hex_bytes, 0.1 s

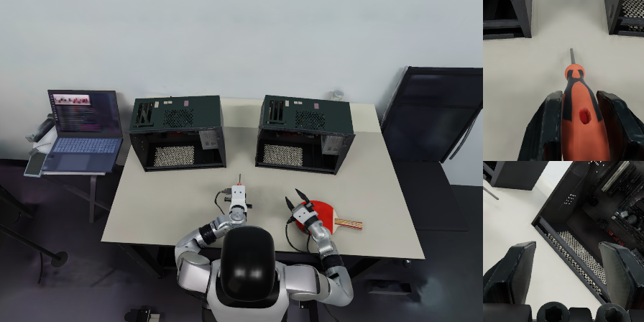R 199 930 490, -47 3 88, 72 -56 40, 43. L 1 972 526, 5 42 90, 100 -1 -6, 22. Camera 1047, 1 82 57, 100 -1 0

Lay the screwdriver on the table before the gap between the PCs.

80080080080080080071479C7E580E800800800FFF
